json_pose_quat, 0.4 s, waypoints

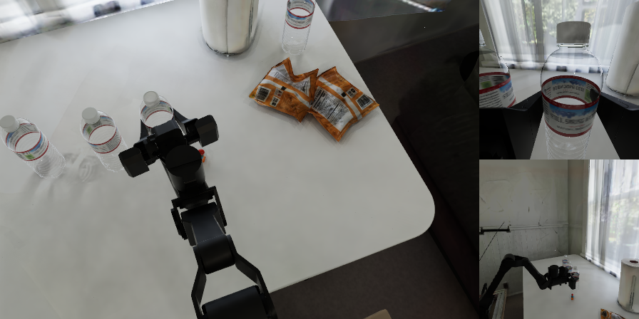R 581 2 124, 99 8 -10, 9 -100 2, 53. Camera 141 8 815, 39 -16 -91, -36 -93 1
{"arm": {"position": [0.581, 0.002, 0.124], "rotation": [0.021, -0.739, -0.040, -0.672], "gripper": 0.053}}

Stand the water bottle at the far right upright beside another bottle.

{"arm": {"position": [0.581, 0.003, 0.120], "rotation": [0.022, -0.739, -0.042, -0.672], "gripper": 0.086}}
